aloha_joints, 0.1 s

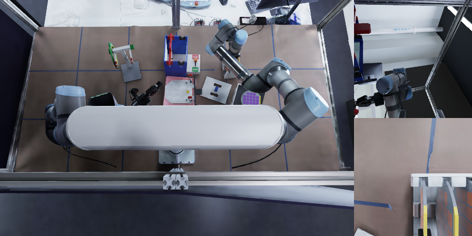R joints 59 -35 54 -261 -126 215, 605 -397 143, 0 1 -100, 10 -100 -1, 5. L joints -8 -99 -127 -18 54 104, 354 96 345, 62 -73 29, -27 15 95, 42. Camera -141 -15 1607, 21 1 -98, -1 -100 -1
[-0.145, -1.736, -2.210, -0.306, 0.941, 1.819, 0.47, 1.028, -0.616, 0.945, -4.563, -2.206, 3.750, 0.06]

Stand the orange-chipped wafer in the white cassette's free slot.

[-0.145, -1.736, -2.210, -0.306, 0.941, 1.819, 0.48, 1.025, -0.619, 0.947, -4.564, -2.206, 3.753, 0.00]
